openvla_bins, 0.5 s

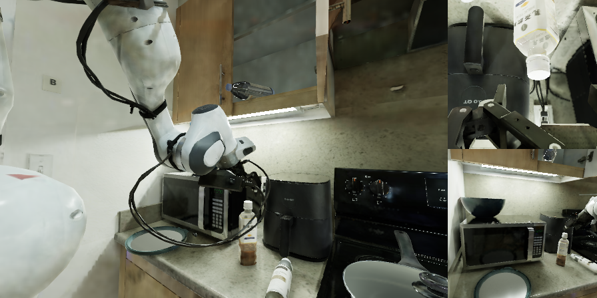R 70 157 637, 34 75 56, -85 0 52, 88. Camera 377, 2 -100 5

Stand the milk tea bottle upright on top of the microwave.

136 146 138 128 130 128 255
